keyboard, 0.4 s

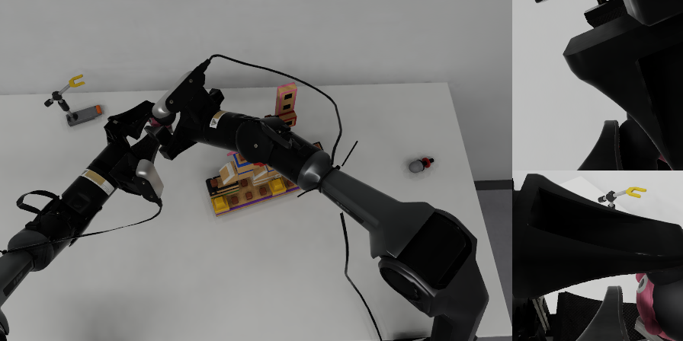R -153 607 391, -76 46 46, 53 5 84, 68. L -175 613 384, 52 6 85, 2 100 -8, 68. Camera 853, 0 90 43, 100 -1 0

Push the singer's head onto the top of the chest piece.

R> d2 r4 L> x11
